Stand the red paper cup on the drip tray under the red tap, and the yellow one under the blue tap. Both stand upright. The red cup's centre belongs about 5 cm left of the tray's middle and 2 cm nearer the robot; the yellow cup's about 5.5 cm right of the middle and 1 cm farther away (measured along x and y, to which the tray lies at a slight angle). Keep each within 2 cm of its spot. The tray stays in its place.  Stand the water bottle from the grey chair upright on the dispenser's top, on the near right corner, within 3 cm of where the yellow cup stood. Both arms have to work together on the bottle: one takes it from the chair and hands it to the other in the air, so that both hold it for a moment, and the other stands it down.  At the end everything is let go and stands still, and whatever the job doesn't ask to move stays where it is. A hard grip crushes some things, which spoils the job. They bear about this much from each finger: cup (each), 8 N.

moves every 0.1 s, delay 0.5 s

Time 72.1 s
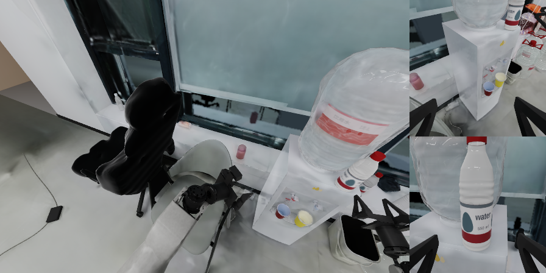C543 R651639311515492599599500485088e604637156 L539638324584534541544500410088e432651217 E500544

done
